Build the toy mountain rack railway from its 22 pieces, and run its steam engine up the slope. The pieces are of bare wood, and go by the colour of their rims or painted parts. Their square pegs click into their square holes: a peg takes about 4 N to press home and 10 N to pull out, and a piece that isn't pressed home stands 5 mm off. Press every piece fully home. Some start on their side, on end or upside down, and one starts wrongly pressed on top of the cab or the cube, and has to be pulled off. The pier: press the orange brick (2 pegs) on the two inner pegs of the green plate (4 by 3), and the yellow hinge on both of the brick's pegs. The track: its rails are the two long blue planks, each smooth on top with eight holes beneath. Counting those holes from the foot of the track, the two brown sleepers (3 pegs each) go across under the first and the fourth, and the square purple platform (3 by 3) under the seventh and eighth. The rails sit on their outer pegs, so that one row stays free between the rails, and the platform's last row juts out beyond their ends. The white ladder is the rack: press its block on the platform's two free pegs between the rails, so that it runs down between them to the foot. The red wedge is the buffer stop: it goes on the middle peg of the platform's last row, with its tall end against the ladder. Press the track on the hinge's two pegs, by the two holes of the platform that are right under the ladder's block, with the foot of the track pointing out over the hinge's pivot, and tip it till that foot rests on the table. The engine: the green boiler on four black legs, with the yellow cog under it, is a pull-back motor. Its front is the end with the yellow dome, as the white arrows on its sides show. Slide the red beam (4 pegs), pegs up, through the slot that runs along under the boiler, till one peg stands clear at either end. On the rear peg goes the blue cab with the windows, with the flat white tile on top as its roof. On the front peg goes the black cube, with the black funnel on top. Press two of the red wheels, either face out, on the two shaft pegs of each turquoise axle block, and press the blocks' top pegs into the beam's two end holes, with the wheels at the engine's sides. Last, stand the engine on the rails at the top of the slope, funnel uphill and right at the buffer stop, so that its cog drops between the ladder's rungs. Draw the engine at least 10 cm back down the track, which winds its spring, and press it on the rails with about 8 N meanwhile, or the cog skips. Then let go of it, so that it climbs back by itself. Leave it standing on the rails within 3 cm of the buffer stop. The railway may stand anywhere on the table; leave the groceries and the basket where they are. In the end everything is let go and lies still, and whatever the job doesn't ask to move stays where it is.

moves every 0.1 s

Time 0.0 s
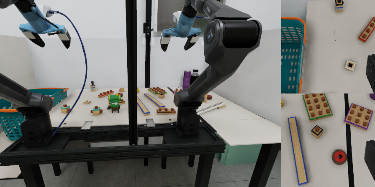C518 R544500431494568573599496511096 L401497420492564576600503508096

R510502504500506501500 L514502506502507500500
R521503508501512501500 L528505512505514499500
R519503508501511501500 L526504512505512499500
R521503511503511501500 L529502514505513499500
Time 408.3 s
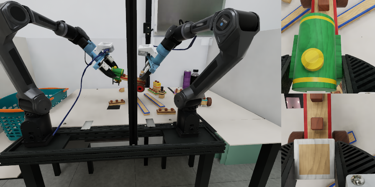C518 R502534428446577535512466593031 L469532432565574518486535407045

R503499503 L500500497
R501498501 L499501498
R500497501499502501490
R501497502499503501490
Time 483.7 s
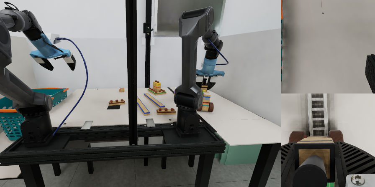C518 R593555444507594533598500478031 L404524422503574567600497499094

R496506495
R496507496
R496508497
R496508498
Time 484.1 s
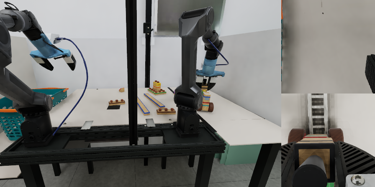C518 R593555444507594532598500479031 L404524422503574567600497499094

R496508499
R497508500
R498509501
R498510502
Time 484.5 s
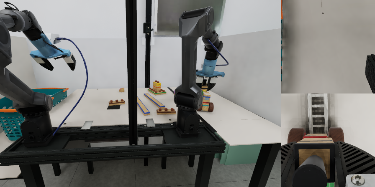C518 R593556443507594532598500479031 L404524422503574567600497499094

R498509501
R497508501
R496507501
R496507500
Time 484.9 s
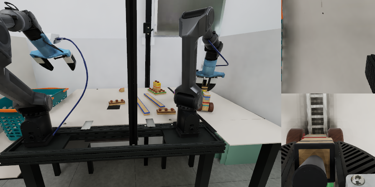C518 R593557444507594532598500479031 L404524422503574567600497499094

R496507500
R497506501
R498504501
R498504499
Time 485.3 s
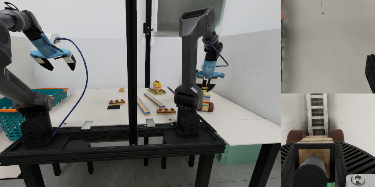C518 R593557444507594533598500478031 L404524422503574567600497499094

R498504498
R498503498
R498503498
R498503498
R498503498
R498503499
R499502499
R498503499
R498503499
R501498500
R503493501500500500490
R498492500
R492491499
R492491499
R494492499
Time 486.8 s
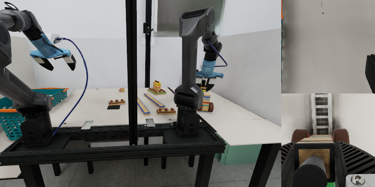C518 R592557444506595532598501479031 L404524422503574567600497499095

R497493499
R501493498
R503494496
R503495496
R503495496
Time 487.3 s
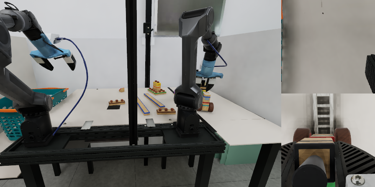C518 R591557444505595532598501479031 L404524422503574567600497499095

R503496497
R503497498
R503497498
R503498498
R503499499
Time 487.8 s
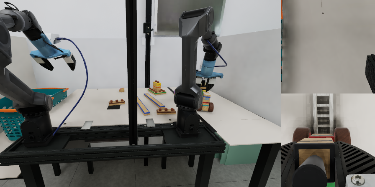C518 R591557444506594532598501480031 L404524422503574567600497499095

R503500499
R503501500
R503503500
R503503500
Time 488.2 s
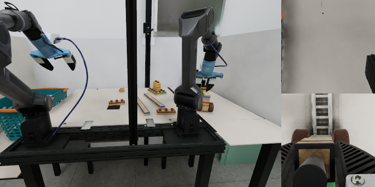C518 R592557444506594533598501480031 L404524422503574567600497499095

R502502500
R502502499
R502502499
R502502500
R502502500
R502502499
R502502499
R502502500
R502502500
R502502499
R502502499
R502502500
R502497500
R502492501
R500490504
R498489507
R501490506
R503492504
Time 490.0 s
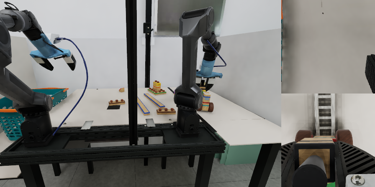C518 R591557445505595532598502479031 L404524422503574567600497499095

R506493502
R507494501
R506494501
R506494501
R506494501
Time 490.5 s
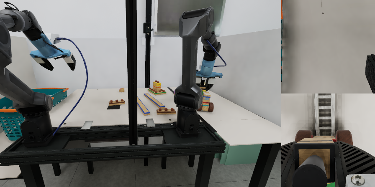C518 R591557445505595532598502479031 L404524422503574567600497499095

R506494501
R506494501
R506494501
R505494501
R503494501
R502495501
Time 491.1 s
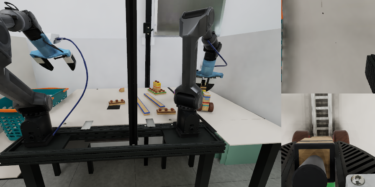C518 R592557445506595532598501479031 L404524422503574567600497499095

R501495501
R501496501
R500497501
hold
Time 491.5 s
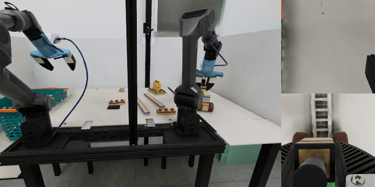C518 R592556445506595532598501479031 L404524422503574567600497499095

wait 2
R499499496
R498499493
R498500492
R497504492
